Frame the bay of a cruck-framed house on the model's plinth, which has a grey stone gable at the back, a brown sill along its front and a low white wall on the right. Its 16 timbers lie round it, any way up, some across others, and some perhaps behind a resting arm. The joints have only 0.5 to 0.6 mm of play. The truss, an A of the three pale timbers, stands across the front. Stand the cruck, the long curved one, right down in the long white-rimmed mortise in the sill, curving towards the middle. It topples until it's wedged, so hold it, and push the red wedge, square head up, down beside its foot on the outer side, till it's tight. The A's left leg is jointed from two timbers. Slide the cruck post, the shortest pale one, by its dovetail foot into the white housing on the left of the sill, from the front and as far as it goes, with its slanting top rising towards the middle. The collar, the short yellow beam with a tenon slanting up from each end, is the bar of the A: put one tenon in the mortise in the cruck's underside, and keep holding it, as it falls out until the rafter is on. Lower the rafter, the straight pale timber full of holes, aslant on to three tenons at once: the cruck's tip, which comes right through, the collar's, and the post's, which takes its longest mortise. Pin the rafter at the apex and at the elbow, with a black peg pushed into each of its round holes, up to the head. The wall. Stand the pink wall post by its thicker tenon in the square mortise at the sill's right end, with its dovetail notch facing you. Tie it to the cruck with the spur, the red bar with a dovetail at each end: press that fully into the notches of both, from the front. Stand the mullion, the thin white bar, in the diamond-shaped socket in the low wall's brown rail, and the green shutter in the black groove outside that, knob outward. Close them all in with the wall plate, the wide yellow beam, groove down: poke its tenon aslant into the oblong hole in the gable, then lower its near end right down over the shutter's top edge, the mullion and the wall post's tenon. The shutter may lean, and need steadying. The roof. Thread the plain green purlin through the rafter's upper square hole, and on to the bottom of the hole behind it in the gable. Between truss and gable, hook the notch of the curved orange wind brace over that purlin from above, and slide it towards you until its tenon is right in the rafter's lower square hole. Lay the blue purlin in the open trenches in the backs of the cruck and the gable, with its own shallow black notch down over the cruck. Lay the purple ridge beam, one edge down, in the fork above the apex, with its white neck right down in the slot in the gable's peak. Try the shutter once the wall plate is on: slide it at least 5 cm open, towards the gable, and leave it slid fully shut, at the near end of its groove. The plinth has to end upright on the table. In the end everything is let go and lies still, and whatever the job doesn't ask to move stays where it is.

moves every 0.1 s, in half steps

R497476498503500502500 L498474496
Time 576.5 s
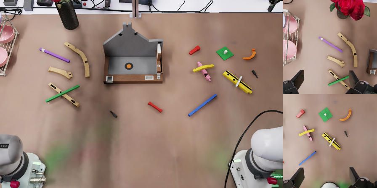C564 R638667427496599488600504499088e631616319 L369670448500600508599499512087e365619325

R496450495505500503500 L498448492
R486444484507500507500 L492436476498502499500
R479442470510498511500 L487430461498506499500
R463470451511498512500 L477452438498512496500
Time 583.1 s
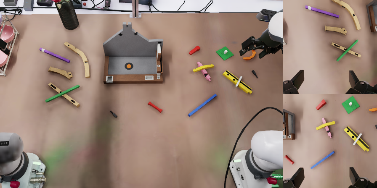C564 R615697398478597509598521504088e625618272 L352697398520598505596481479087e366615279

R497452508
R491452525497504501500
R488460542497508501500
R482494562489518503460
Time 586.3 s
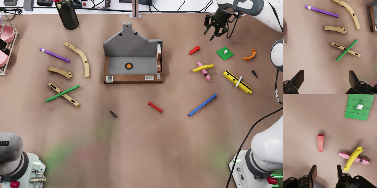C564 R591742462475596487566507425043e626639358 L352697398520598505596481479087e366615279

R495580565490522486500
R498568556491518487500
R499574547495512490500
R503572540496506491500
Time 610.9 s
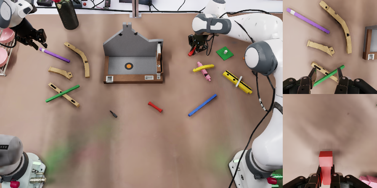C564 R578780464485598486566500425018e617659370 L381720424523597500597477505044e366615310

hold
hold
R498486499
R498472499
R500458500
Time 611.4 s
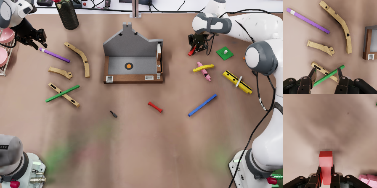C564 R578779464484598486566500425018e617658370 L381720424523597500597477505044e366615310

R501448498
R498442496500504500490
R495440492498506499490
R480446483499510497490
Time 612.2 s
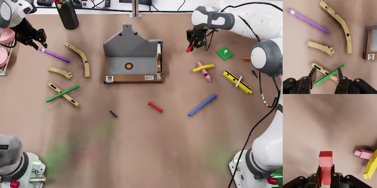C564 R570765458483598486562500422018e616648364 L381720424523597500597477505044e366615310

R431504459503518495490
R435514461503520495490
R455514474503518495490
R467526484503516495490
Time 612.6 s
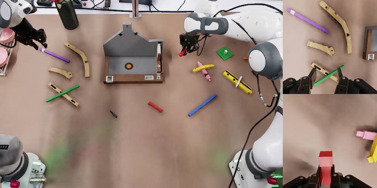C564 R561767451483598487558499419018e612646361 L381720424523597500597477505044e366615310

R476536492503516495490
R487530501502514497490
R491536506504512498490
R494540513504510498490
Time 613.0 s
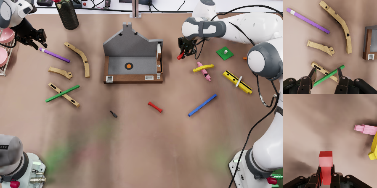C564 R560770449483598487556499417018e611646361 L381720424523597500597477505044e366615310

R492540516504510498490
R493542519504510498490
R492542521504510498490
R492540521502508497490
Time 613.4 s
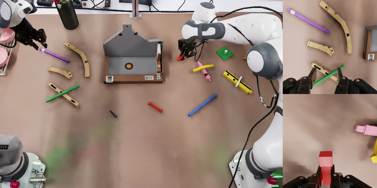C564 R560773448483598487555499417018e611647362 L381720424523597500597477505044e366615310

R492536521502508497490
R491532522504508498490
R490530524504508498490
R490532524504508498490
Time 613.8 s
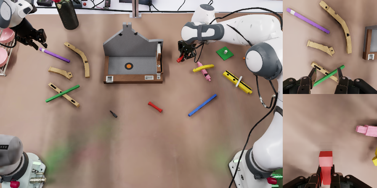C564 R560776448483598487555499416018e611648363 L381720424523597500597477505044e366615310

R491532522504508498490
R491530522504506498490
R491526522504506498490
R491520522504506498490
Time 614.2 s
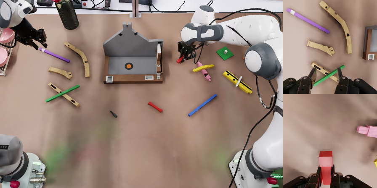C564 R560778448483598487555499416018e611649363 L381720424523597500597477505044e366615310

R490518524504506498490
R490518524504506498490
R490518524504506498490
R491516522502506497490
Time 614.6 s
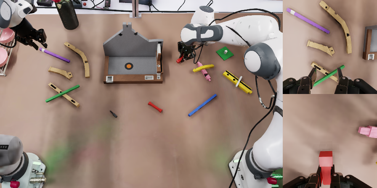C564 R560779449483598488554499416018e610650363 L381720424523597500597477505044e366615310

R491512518
R491508514
R497502508
hold
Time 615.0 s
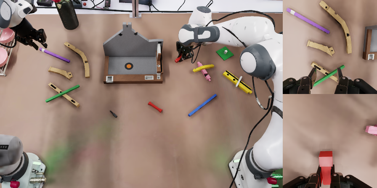C564 R558780451484598489552499415018e608652365 L381720424523597500597477505044e366615310

R506496499
R505496496
R503496495
R501496494
R501496494
R501496494
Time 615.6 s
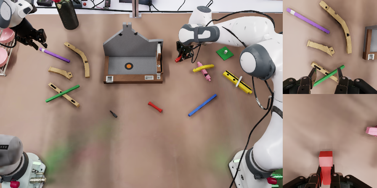C564 R558780451484598489552499415018e608652365 L381720424523597500597477505044e366615310

R503496495
R502496497
R502496497
R501496498500500500514
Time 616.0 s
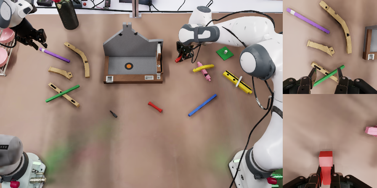C564 R558780451484598489552499415018e608652365 L381720424523597500597477505044e366615310

R501496498500500500512
R501496498500500500512
R501496498500500500505
R501496498
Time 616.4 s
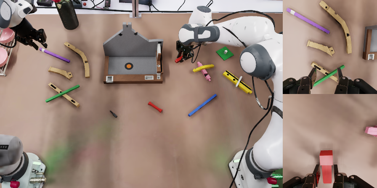C564 R558780451484598489552499415030e608652365 L381720424523597500597477505044e366615310

R502496497
hold
hold
hold
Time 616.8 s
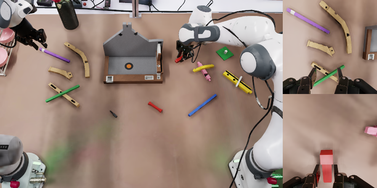C564 R558780451484598489552499415030e608652364 L381720424523597500597477505044e366615310

R502502497
hold
R499494494
R494486494
R489472491
R486460489
R484448485
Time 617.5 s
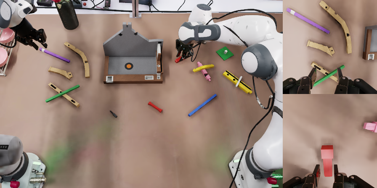C564 R557776450484598489552499415030e609650363 L381720424523597500597477505044e366615310

R482442484
R488458485
R495476490
R500494493
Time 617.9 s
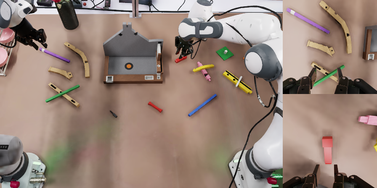C564 R555769449483598489552499415030e609646361 L381720424523597500597477505044e366615310

R500504496
R499506497
R500504500
hold
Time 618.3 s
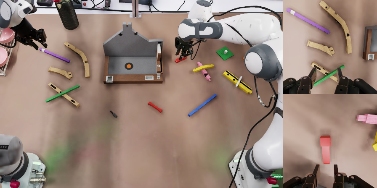C564 R555770448484598488552498415030e609646361 L381720424523597500597477505044e366615310

R501500506
R501500506
R501500506
R500498504
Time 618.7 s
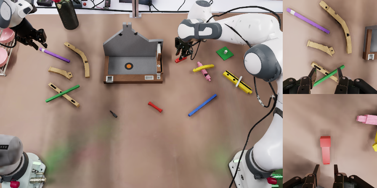C564 R555770448484598489552498415030e608646360 L381720424523597500597477505044e366615310

R500498504
hold
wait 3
R494476494503490502500 L502486501502514501500
R487450487508480503500 L502470501503526502500
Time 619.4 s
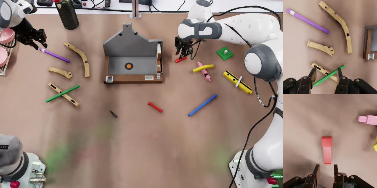C564 R554769449484598490553499415030e608645360 L381720424523597501597477502044e366615310

R494424480510468504500 L503462502505536503500
R502406471511460505500 L503456502504540505500
R512410465510460504500 L503458499502538504500
R532414461507462504530 L500464500501538506500
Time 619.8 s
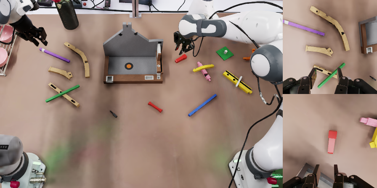C564 R553756448484598494565506424030e610639354 L383715425524597500596476484044e366615310

R546418460505462503530 L499472502500538507500
R556420460505462503530 L500478504500538507500
R547440466502470504517 L498486503499530509500
R550442465502472504500 L497492508499530509500
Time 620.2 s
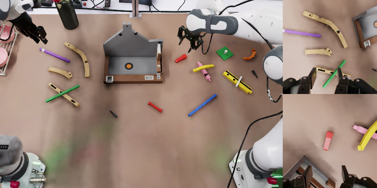C564 R559745445483599496574510434061e614631347 L384712426524597500592477469044e366615311

R551440464502470504500 L500498512498532511500
R556434464504468505500 L502502515498536511500
R544444468501474506500 L500502514498530511500
R547440466501474506500 L503504518499530509500
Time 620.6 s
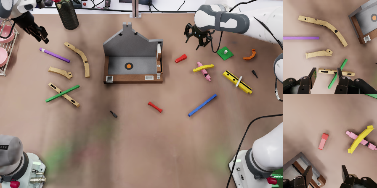C564 R567736442484599497582511443061e618626340 L386713428522597498587479456044e366616313

R548438464502472508500 L503508518499534509500
R554432463502470508500 L505510522499536509500
R542444467501476510500 L503508518498530511500
R543442466501476510500 L504512519498530511500
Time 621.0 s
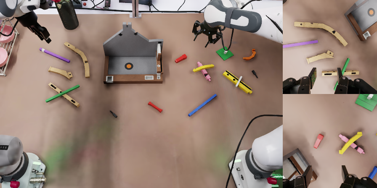C564 R576727439484599498587513453061e621622333 L387714430521598497580481444044e367617317

R543442466503472511500 L507516523498532511500
R551436464503468511500 L507518526501536510500
R540448471503474511500 L504514524499530509500
R546446468504472512500 L508520529501532510500
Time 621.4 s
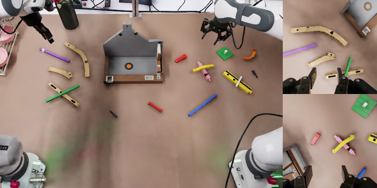C564 R583720436483599499592515463061e624619326 L390717433520598496572483432044e367618321

R552448466507466511500 L509526534501536510500
R552452466507464511500 L511528535503538511500
R551466468507460511500 L518540547503544511500
R544482468509456513500 L523548554504550512500
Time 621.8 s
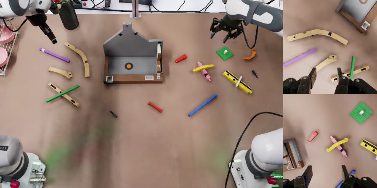C564 R592714433482598500596518479061e626616319 L393721436517598494558485420044e368620327

R529520473509452513500 L527558562507554511500
R516550479510450514500 L530564569507556511500
R503546488509464513500 L530568569507556511500
R495530497505478510500 L528568567507558511500
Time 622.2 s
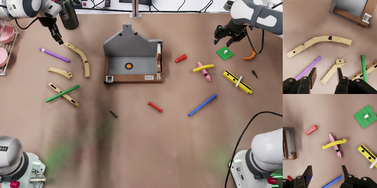C564 R597719430479598499598521499061e626616317 L398731444514599493535489407044e369625336

R492510502504488509500 L528568567508558510500
R490496508504492509500 L528566565510558511500
R489494510504492509500 L524566563510558511500
R489494510502494508500 L522564559510558511500
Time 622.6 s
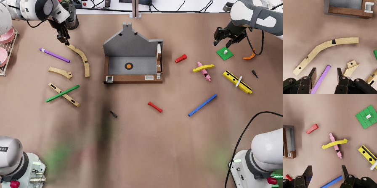C564 R596720430478598500598522502061e627616317 L403741451510599494508493401044e371632345

R493496507502494508500 L521564553508558510500
R496496507501496506500 L517562551508558510500
R496498507 L513562546510558511500
R495498504 L511562542510558511500
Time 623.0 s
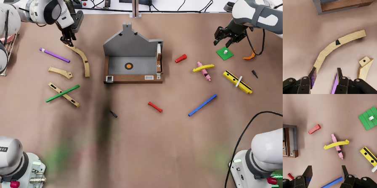C564 R596720430475597500597525504061e627616317 L407751456508600496480497402044e372638352

R495500504 L510562537510558511500
R495500504 L507562530510558511500
R498500503 L503542525508542510500
L499538521506538509500
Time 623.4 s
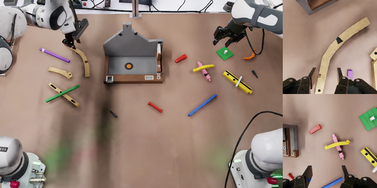C564 R595720430475597500597525505061e627616317 L409760458505600498457500410044e372642356

L496534518506534509500
L497532517506534509500
L495530516506526509500
L494528513505518508500
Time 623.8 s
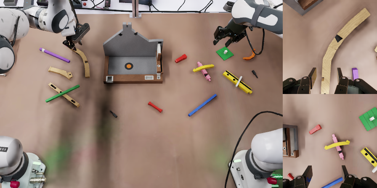C564 R595720430475597500597525505061e627616317 L409764459504600499445502416044e373644358

L494526510503512507500
L494524510503510507500
L492522509503510507500
L492522509503510507500
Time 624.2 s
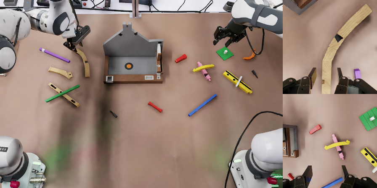C564 R595720430475597500597525505061e627616317 L409767460504600499443502418044e373645359

L492518509503508507500
L492512509503508507500
L492506509503506507500
L492504509502506508500
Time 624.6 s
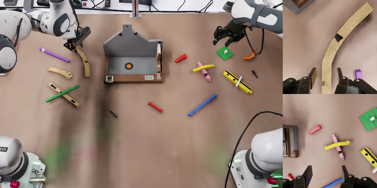C564 R595720431475597500597525505061e627616318 L409769460504600500442502419044e373646359

L492502509502506508500
L492502509503506507500
L496502507501504506500
L499502506
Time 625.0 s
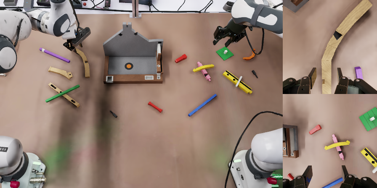C564 R595720431475597500597525505061e627616318 L408769460502600501440502420044e373646360

L500502504
hold
hold
hold
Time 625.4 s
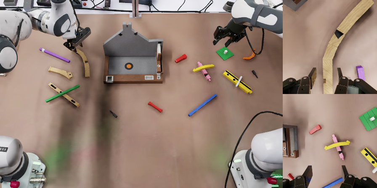C564 R595720431475597500597525505061e627616318 L408769461501600501439502421044e373647360

L500498496
L500498496
L500498496
L499498497
hold
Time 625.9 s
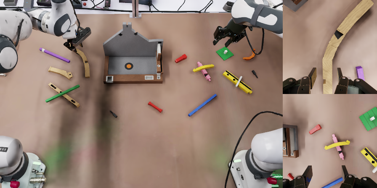C564 R595720431475597500597525505061e627616318 L408769461501600500440501420044e373647360

hold
hold
L498518499500498500513
L497534501500498500513
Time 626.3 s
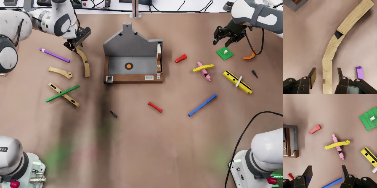C564 R595720431475597500597525504061e627616318 L408770461501600500440501420050e373647360

L497536501500498500512
L498542503
L499540509
L501536513
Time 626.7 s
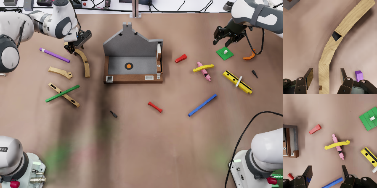C564 R595720431475597500597525504061e627616318 L408775459501600498441499420056e373649362

L500526514506500499500
L500522514506500499500
L500520514507500500500
L499518513507500500500
